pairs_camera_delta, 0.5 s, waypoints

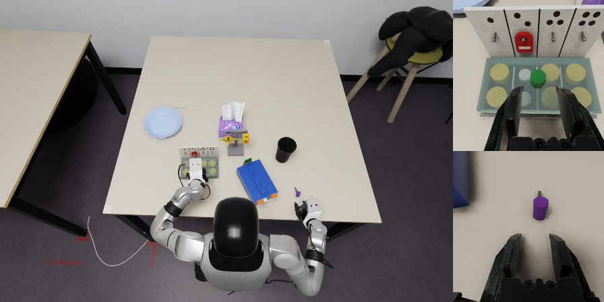R 313 224 1094, -14 -45 88, 99 -14 8, 32. L -121 76 1100, -4 -43 90, 100 -2 4, 36. Camera 1077, 1 -48 -87

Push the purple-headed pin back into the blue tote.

R: position x=+5 y=-7 z=-5 rotation rx=+1.5 ry=-0.4 rz=+1.3 grip=+1 | L: position x=+0 y=-1 z=+0 rotation rx=+0.2 ry=+0.3 rz=-0.2 grip=+1
